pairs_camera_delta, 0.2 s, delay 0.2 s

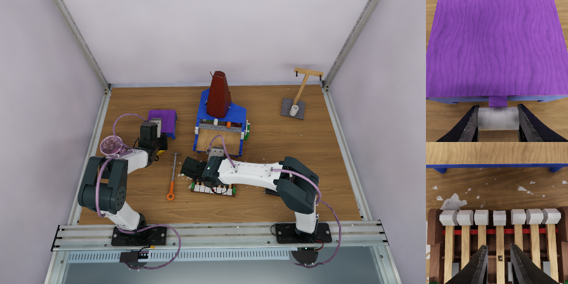R 6 111 954, 7 -3 100, 99 11 -6, 18. L -238 -24 1064, 1 -30 95, 100 0 -1, 30. Camera 968, -1 -50 -87

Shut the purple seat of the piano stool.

R: position x=+0 y=+0 z=+0 rotation rx=+0.0 ry=-0.1 rz=+0.0 grip=-1 | L: position x=+0 y=-4 z=+1 rotation rx=-0.1 ry=+0.6 rz=+1.0 grip=-4
